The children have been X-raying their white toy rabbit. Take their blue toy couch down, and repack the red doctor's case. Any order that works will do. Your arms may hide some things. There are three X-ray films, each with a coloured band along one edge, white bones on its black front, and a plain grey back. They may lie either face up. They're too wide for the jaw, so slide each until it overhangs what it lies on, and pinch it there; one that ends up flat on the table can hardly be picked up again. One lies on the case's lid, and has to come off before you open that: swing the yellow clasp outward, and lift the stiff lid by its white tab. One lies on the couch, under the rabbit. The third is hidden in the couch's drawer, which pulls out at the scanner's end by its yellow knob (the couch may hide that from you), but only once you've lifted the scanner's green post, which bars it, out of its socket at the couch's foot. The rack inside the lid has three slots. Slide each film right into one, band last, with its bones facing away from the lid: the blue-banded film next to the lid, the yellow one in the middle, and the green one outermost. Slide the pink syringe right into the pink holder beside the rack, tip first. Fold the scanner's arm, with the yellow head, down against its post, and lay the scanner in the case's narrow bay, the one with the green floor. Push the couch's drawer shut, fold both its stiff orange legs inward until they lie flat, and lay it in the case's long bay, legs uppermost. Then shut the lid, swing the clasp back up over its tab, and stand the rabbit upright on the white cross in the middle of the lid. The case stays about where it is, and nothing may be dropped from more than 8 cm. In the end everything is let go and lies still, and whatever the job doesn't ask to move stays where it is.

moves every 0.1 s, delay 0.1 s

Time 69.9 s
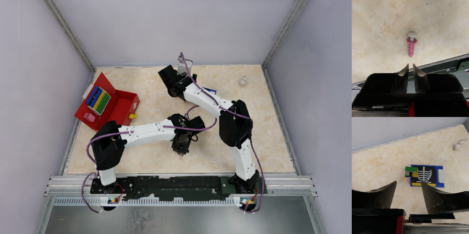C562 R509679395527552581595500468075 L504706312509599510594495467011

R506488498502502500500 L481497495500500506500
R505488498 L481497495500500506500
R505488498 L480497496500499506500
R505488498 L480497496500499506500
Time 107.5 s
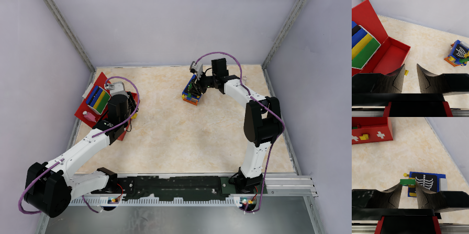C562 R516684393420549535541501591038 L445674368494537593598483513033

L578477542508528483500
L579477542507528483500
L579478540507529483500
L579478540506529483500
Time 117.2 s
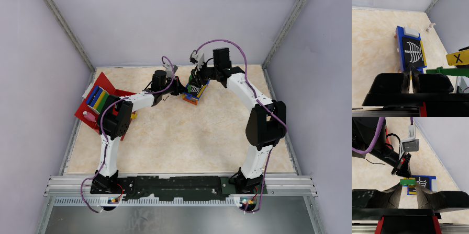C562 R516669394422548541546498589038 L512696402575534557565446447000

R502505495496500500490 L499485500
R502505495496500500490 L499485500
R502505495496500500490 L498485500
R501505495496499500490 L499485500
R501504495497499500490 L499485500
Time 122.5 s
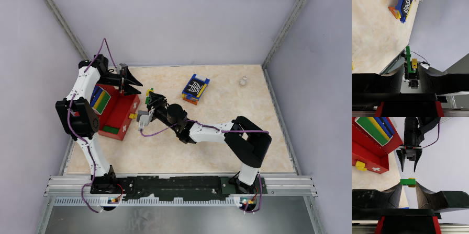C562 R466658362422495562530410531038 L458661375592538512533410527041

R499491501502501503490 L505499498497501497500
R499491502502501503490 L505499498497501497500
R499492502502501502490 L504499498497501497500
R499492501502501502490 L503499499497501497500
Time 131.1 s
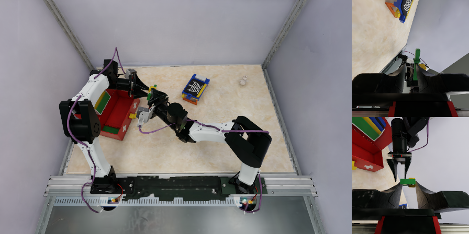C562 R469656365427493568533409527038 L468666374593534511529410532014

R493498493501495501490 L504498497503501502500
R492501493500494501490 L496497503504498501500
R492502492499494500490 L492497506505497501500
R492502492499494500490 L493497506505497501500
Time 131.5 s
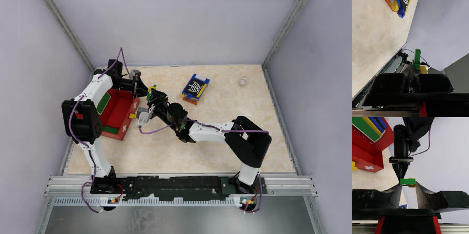C562 R469656365426492567533409526038 L471666371594534507530410532000

R492502492499494500490 L493497506505497501500
R492502493499494500490 L493497506505497501500
R492502493499494500490 L492497506505497501500
R492502493499495500490 L493497506505497501500
R492502493499495500490 L493497506504497501500
R492502493499495500490 L493498506504497501500
R492503493499495500490 L493498506504497501500
R492503493499495500490 L493498506504497501500
R492503493499495500490 L493498506504497501500
R492503493499495500490 L493498506504498501500
R492503493499495500490 L493499505504498501500
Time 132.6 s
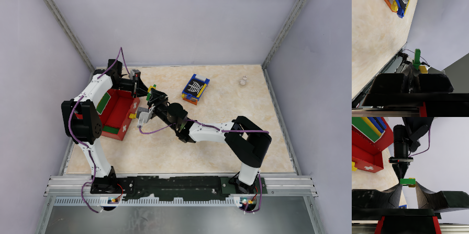C562 R469655365426492567534410526038 L471666371594534507530410530000

R492504493499495500490 L494500505503498501500
R493504494499495499490 L494500505502498501500
R493504494499495499490 L494500505502498501500
R493505494499495499490 L494500506502498501500
R493505494499496499490 L494501506502498501500
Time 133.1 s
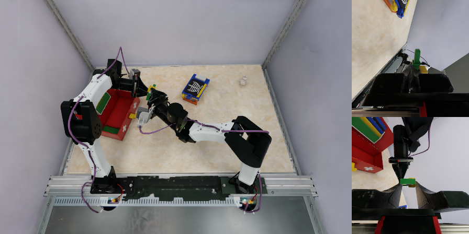C562 R469655365426491567534410526038 L471665371594534507530410530000

R493505494499496499490 L494500506502498501500
R493505494499496499490 L494501505502498501500
R493505494499496499490 L494501505502498501500
R493505494499496499490 L494500506502498501500
R494505494499496499490 L491501508504497502540
R494504494499496499490 L489501511505496502540
R493506494498496499490 L490500511505496502535
R490515490496495496490 L493496510505497500505
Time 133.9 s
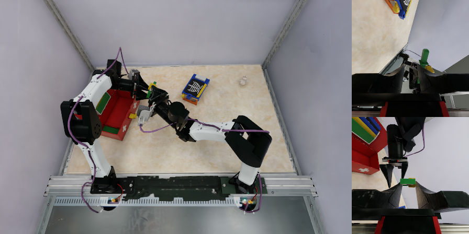C562 R470652366427487567537410523038 L471666372593535508532410530038

R490516490496495496490 L484496510502498499500
R490516490496495495490 L474497511498498498500
R490516490496495495490 L467494512498498498500
R492518492495497495490 L465493514498498497500
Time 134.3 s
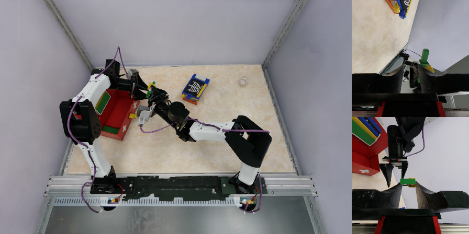C562 R469651365426486565537410523038 L468665372593536509532410529040

R495519494495498495490 L471496510497499497500
R497518496495500495490 L479498506497500497500
R506514505497505496490 L488502501496501497500
R518514520497512496490 L492504498495500497500
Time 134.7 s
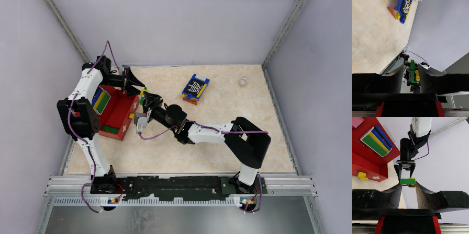C562 R461652357416488553532410530038 L460663376593536512532409528041

R524515527497516496490 L494504499495500496500
R526515529497517496490 L494504500496500496500
R526515529497517496490 L496500498497500497500
R526515529497518496490 L499497496499501498500
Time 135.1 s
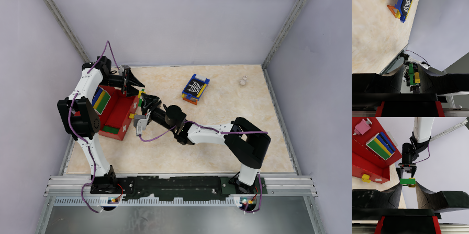C562 R460652355415488550531410531038 L460663375593536511532409528041

R526515530497518496490 L498497497
R527515530497518496490 L497497497
R527515530497518496490 L496497497
R527515530497518496490 L497497497
R527515530497518496490 L497497497
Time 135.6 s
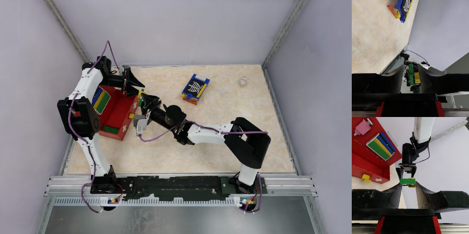C562 R460652355414488550531410531038 L460663375593536511532409527041

R527514530497518496490 L496497497
R525514527497517496490 L496497498
R523513525497516496490 L496497497
R522512523498515497490 L497497497
R521511522498515497490 L497497497
R521511522498515497490 L496497497
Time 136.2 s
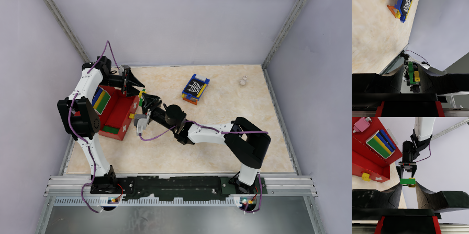C562 R460653356415489551531410531038 L460663375593536511532409527041

R521511522498515497490 L496497497
R521511522498515497490 L496497498
R521511522498515497490 L497497497
R521511521498515497490 L496497497
R520510520498514497490 L496497498
R516508516499512498490 L496497497
R513507512499510498490 L496497497
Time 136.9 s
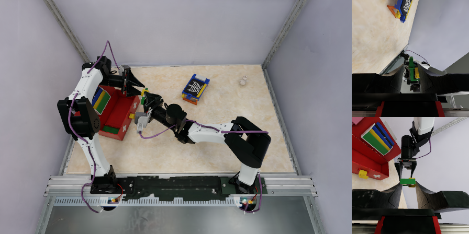C562 R462654359417490556531410531038 L460663375593536511532409527041

R512506511499509498490 L497497497
R512506510499509498490 L497497497
R512505510500509498490 L496497498
R512504510500509499490 L496497498
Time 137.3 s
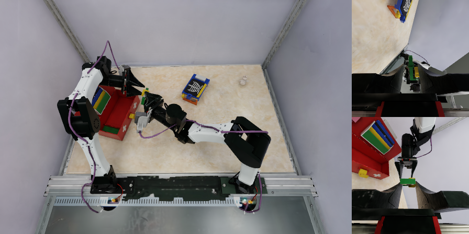C562 R463655359418491556531410531038 L460663375593536511532409527041

R512504510500508499490 L496497497
R512504510500508499490 L496497497
R512504510500508499490 L497497497
R512504509500508499490 L497497497
R512504509500508499490 L496497498
R511503509500508499490 L496497498
R509501508500507499490 L496497498
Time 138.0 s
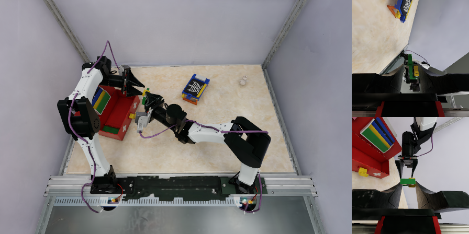C562 R463656360418492557531410531038 L460663375593536511532409527041

R509501508500507499490 L496497497
R509501507500507500490 L497497497
R508500507500506500490 L497497498
R508501507500506499490 L497497499
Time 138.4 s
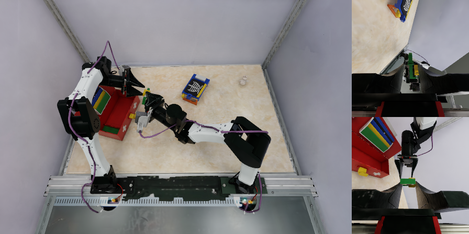C562 R464656360419492558531410531038 L460663375593536510532409528041

R508501507500506499490 L497497499
R508500507500506499490 L497497499
R508500507500506500490 L497497499
R508500507500506500490 L497497499
R508500507501506500490 L497497499
R508500507501506499490 L497497499
R508500507501506500490 L497497499
R508500507500506500490 L497497499
R508500507500506500490 L498497499
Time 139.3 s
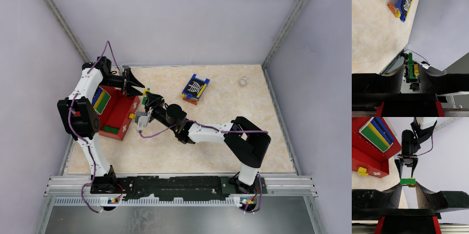C562 R464656360419492558531410531038 L460663375593536510532409528041

R508500507500506500490 L498497500
R508500507500506500490 L498497500
R508500507500506500490 L498497500
R507500506501505500490 L498497500
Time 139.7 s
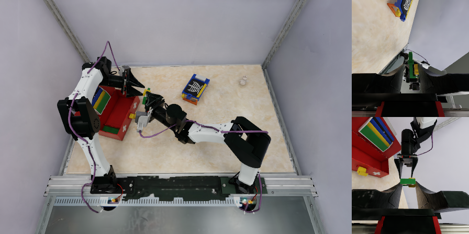C562 R464656360419492559531410531038 L460663374593536510532410528041

R506500505501505500490 L498497500
R506500505501504500490 L498497501
R506500504500504500490 L498498501
R505499504500504500490 L498499502
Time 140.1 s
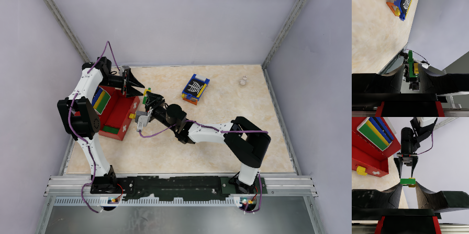C562 R464656361420492559531410530038 L460662374593535509531409528041

R505500504500504500490 L498500502
R506499504501504500490 L498501502
R505499504501504500490 L498501502
R505499504501504500490 L498501502
R505499504500504500490 L498501502
R505499504500504500490 L498501502
R505499504500503500490 L498501502
R505499504501503500490 L498501502
R505499503501503500490 L498501502
R505499503501503500490 L498501502
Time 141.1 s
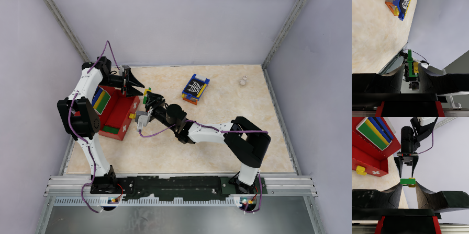C562 R464656361420492560532410530038 L460662374593534509531409528041

R504499503500503500490 L499502501
R504499503500503500490 L500503501
R504499503500503500490 L500503500
R504499503501503500490 L500503500
R504499503501503500490 L500503500
R504499503501503500490 L500503500
R504499503 L500503500
R504499502 L500504500
R504499502 L500505501498500501519
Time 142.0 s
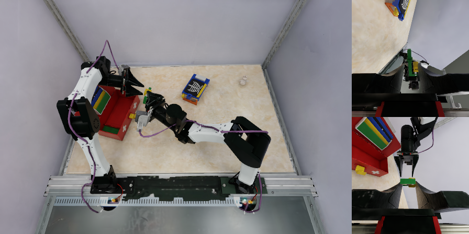C562 R465656361421492560532410530038 L460661374593534510530409528041

R504499502 L500506501498500501519
R503499502 L507506497498501501514
R504499502 L515507493498502500500
R503499502 L519508492
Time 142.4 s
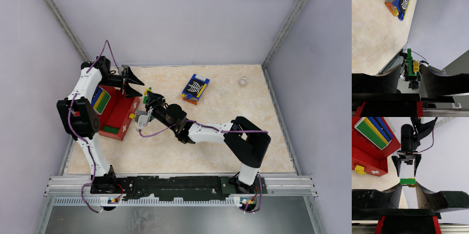C562 R465656361421492561532410530038 L460661374593534510530409528059

R503499501 L521509491498502500500
R502499501 L522504491500502499500
R502499501 L521499492502502499500
R502499501 L520496492502502499500
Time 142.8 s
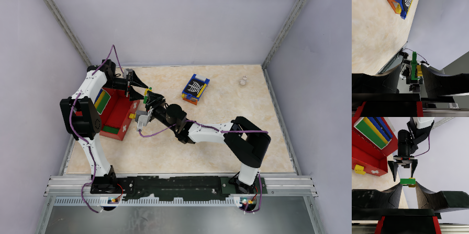C562 R465656361421492561532410529038 L464666373594534507530410532059

R502499501 L520495492502502498500
R502499501 L516496492
R502499501 L511496493
L505495498
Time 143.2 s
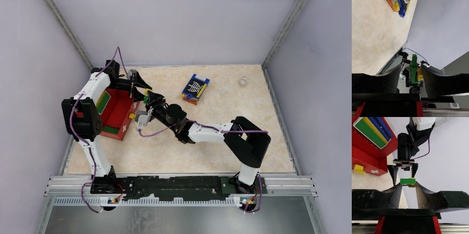C562 R465656362422492562532410529038 L468666372594533505530410531059

L500494501502499500500
L500494500
R500498500 L501495500
L502495500
L502494500
L502494500
L502495500
L502494500
L502494500
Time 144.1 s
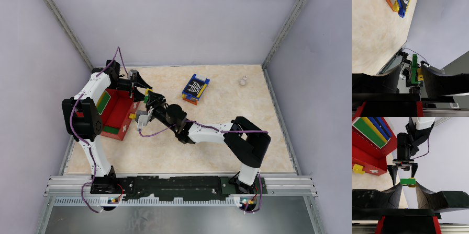C562 R466656362422492562532410529038 L468666372594532505529410531059

L502494500
L502494500
L502494500
L502495500
L502495499
L501495499
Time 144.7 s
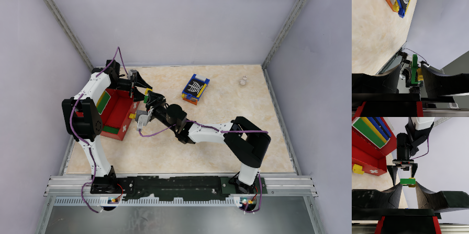C562 R466656362422492562532410528038 L468666372594532506529410532059

L501496498
L501496498
L501496498
L501496498
L501497498
L503495498503502502460
L506494499504503503460
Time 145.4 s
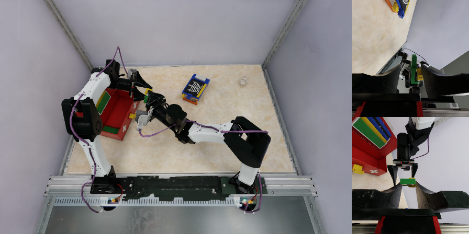C562 R466656362422492562532410528038 L468666373594532506529410531054

L505494499504502502460
L503500498502502502479
R500502500 L503504497500502501481
R500502499 L503504497500502501481
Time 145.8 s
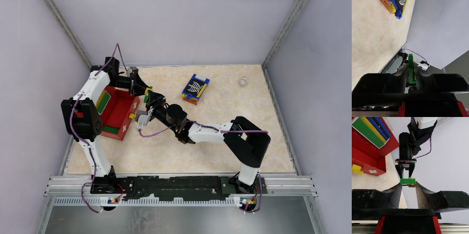C562 R466655362422491562533409527038 L468663373594532507529409528020

R500502500 L503504497500502501481
R500502500 L503504497
R500502499 L503504497
R500502499 L503504497
R500502500 L503504497
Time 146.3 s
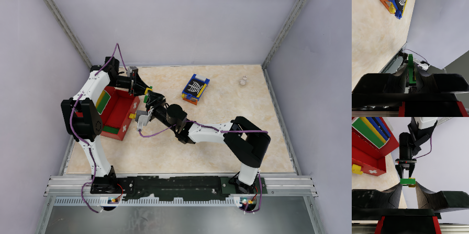C562 R466655362422491562532409527038 L468663373594533507530408527020

R500502500 L503504497
R500503500 L503504498
R500503500 L503504498
R500502500 L503504498
R500503500 L503504498
R500502500 L502504498
R500506500496500499536 L503509496497501501490
R500509500494500498536 L504514493494501501490
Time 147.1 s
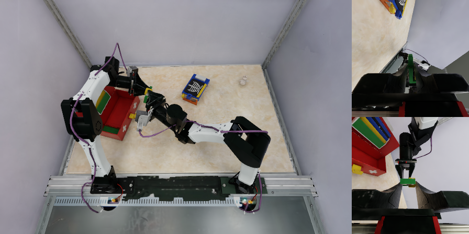C562 R465655362422491562532409527038 L468663373594533507530408526020

R500509500494500498534 L504513493494501501490
R500508500495500498500 L501513496495500501490
R514498486497502501500 L496512500495498501490
R527489473499503504500 L495512501495498501490
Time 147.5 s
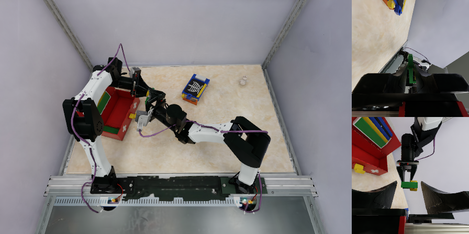C562 R466657362422493562531410529073 L471664371594533503531409526020

R540493467496502502500 L495511501495498501490
R544486467495501504500 L495511501495498501490
R540484499489498506500 L495511502495497501490
R536493531483497505500 L495511502495497501490
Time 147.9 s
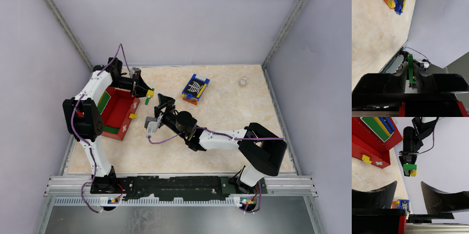C562 R477657354424495564532410531073 L471664371594533503531409526020

R532518554474496501500 L484508500508499507490
R530538563467495498500 L473506499521502514490
R523541554463491501500 L466510495529506520490
R518545547459489503500 L462510492534508523490
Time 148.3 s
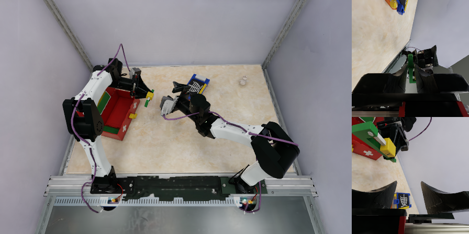C562 R492658373427504568537419545073 L469666370593538502537409518020

R520543543457490506500 L459514487534511525490
R522537542456492509500 L460518481532514526490
R522534540456494512500 L460519480530517526490
R523535539455495514500 L459523480528518527490
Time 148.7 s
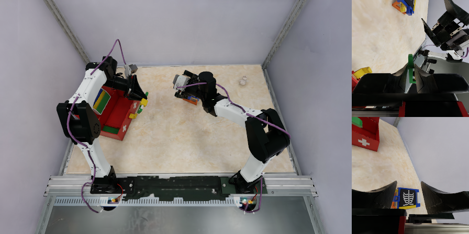C562 R503669393426523563541441570073 L461669366584554505554417483020

R523536536454497515500 L458523482526520527490
R523535533454498517500 L457523482526521527490
R515534520461498515500 L459520482525524527490
R508533507469497513500 L461520481524526526490
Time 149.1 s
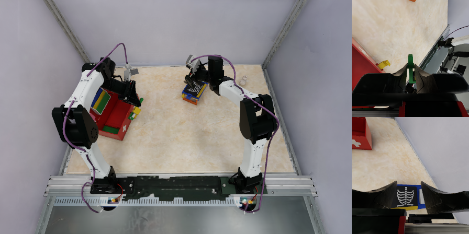C562 R513678411424534555550475583073 L453674361572569504562439450020

R500526495477496510500 L461519482523528526490
R495517493483495508500 L461519482521529526490
R492504493490495506500 L461519483519530527490
R493495495494496505500 L460518483518530526490
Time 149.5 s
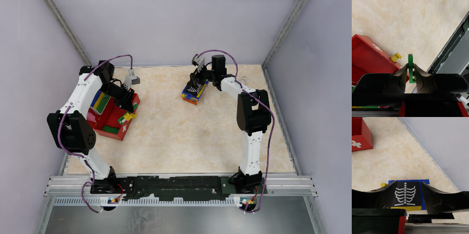C562 R517689414422539549552497585073 L445679357557582503553466423020

R490495492497495503500 L459518488517530526490
R489497491499495502500 L458518492517529525490
R489497492500495501500 L455520497515525523490
R492497493500495501500 L452524498512521521490
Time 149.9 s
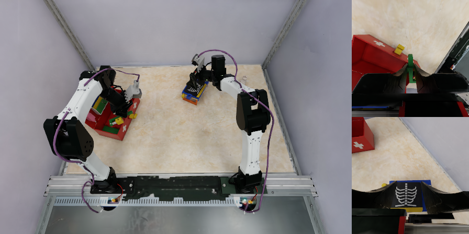C562 R516689414421538548552499586073 L437684352541591501531487406020

R493497493499496501500 L453530504508513515490
R493497493499496501500 L455535508504507511490
R492497493499496501500 L464526509503501508490
R493497493499496501500 L474520507501499506490
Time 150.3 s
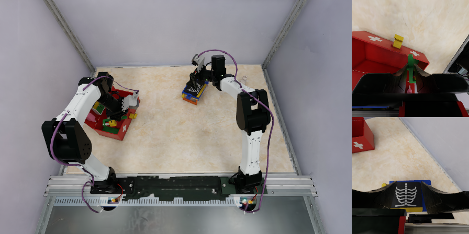C562 R516689414421538548552499586073 L428690351532595500515496401020

R493497493499496501500 L487509505501498504490
R493497493499496501500 L493500504502498502490
R493497493499496501500 L493500503501497502490
R493497493499496501500 L492500503501496502490
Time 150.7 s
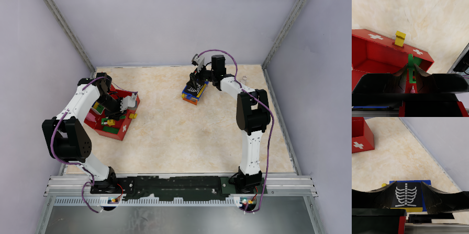C562 R516689414421538548551499586073 L426692352531595501512497401020

R493498493499496501500 L491500504501495502490
R494498494499496501500 L491500504501495502490
R495498495499497501500 L492500504501495502490
R496499496 L492500504501495502490
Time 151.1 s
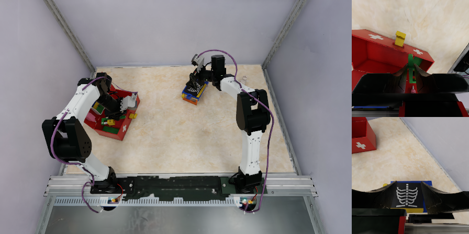C562 R515688413420538546550499587073 L426692352531595501511498401020

R497499496 L492501504501495502490
R497499497 L491501504501495502490
R497499497 L491501504501495502490
R497499497 L491501504501495502490
R497499497 L492501504501495502490
R497499497 L492501504501495502490
R498499497 L493501503501496502490
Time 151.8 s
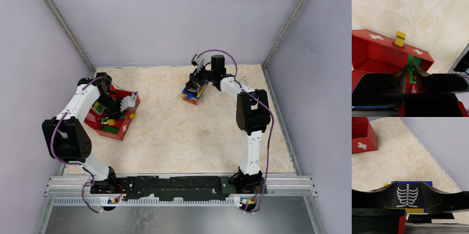C562 R515688413419537546549499587073 L426692352531595501511498401020

R499499498 L493500503501496502490
L493501503501496502490
L493500503501496502490
L493501503501496502490
